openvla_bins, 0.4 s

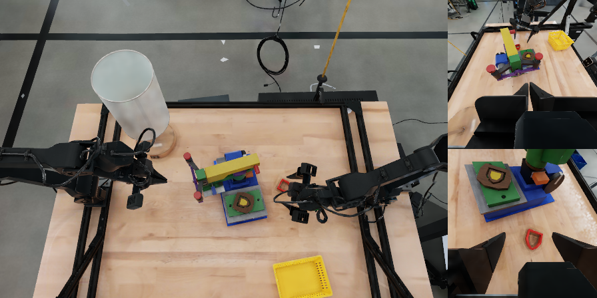R 206 135 1009, -55 1 83, 21 -97 15, 79. L -171 88 873, 77 27 58, -3 92 -39, 0. Camera 1049, -1 -40 -92

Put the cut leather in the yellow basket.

115 132 113 153 135 77 253 128 128 128 128 128 128 0
